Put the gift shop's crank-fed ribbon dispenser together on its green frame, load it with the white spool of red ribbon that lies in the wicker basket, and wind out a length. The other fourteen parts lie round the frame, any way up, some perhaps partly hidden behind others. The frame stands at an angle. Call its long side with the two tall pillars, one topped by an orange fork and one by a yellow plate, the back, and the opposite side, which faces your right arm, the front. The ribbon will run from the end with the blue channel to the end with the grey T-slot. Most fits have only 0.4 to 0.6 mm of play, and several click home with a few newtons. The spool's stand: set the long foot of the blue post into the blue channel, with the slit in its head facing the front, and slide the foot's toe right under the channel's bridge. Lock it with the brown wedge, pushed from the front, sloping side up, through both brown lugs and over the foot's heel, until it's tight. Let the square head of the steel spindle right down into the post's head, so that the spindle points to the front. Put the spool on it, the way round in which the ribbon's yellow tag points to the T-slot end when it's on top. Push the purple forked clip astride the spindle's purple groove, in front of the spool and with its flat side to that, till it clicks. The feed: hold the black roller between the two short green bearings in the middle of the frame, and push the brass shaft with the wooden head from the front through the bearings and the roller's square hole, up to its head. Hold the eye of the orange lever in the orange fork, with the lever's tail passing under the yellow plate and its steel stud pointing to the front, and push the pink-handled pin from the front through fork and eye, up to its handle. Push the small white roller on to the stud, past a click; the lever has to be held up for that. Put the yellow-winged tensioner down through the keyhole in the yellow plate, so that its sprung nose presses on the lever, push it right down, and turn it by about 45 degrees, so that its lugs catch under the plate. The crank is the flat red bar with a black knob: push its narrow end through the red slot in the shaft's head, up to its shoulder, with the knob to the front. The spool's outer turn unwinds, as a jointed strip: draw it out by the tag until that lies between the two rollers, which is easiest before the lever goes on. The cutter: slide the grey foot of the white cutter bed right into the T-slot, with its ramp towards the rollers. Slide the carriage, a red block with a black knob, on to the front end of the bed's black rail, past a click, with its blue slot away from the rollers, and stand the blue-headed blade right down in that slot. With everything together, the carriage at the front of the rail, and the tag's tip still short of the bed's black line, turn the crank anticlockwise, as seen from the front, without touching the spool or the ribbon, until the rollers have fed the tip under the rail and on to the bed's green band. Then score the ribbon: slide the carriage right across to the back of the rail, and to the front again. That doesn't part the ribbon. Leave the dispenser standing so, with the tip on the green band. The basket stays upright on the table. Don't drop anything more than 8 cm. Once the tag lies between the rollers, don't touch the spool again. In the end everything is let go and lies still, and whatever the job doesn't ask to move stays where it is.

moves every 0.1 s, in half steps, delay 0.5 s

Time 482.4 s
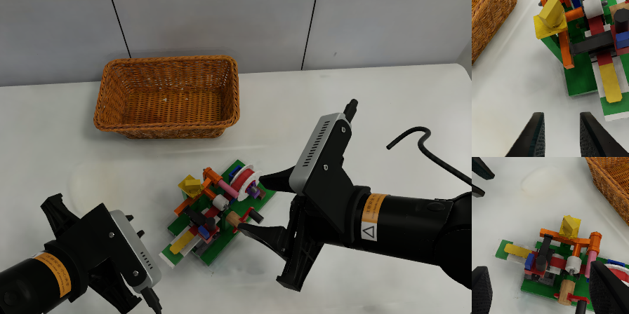C559 R508607297423553536539494592059 L466625297534569564564534430021

done
